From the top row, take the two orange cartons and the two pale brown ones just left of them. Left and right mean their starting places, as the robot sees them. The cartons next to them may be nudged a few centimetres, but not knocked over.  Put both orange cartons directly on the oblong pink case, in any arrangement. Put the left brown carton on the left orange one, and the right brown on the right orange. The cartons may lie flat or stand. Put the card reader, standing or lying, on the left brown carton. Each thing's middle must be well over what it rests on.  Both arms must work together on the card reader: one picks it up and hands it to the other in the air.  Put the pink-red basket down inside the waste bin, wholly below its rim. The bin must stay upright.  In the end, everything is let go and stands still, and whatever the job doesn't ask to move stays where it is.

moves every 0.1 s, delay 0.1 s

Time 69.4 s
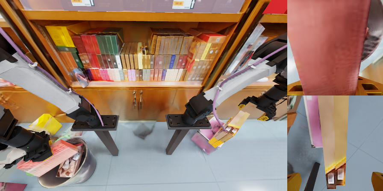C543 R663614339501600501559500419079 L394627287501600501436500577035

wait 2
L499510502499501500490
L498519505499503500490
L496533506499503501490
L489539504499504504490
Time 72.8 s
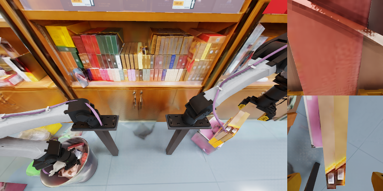C543 R663614339501600501559500419079 L396690289504600503438500579035

L487503498498501504490
L490502499499501503490
L492501498499501503490
L494500498
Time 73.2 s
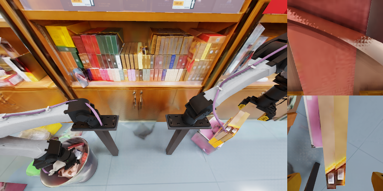C543 R663614339501600501559500419079 L395690290503600502439500579035

L495500498
L495500498
L496500498
L496500498
L496500498
L496500498
L496500498
L496500498
L497500498
L497500499
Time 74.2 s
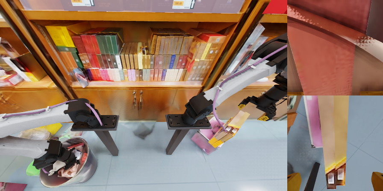C543 R663614339501600501559500419079 L395691290502600502439500579035

L498499499
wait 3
L499499499500500500540
L499499500500500500540
L500500500500500500540
